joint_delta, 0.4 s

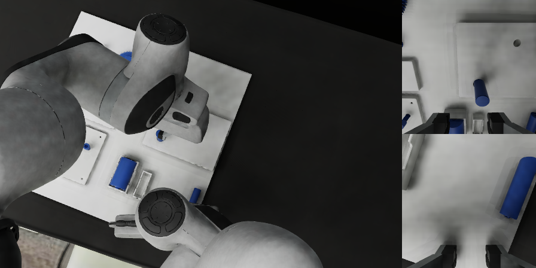R joints 12 25 20 -149 -39 167 99, 303 12 17, -4 -1 -100, 26 -96 0, 27. L joints -11 25 -6 -123 -1 128 33, 470 101 83, -34 5 -94, -9 -100 -2, 35. Camera 268 -56 1109, 21 6 -98, 28 -96 0

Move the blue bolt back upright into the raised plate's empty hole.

R504515495511500501504501 L573387544300518643605501
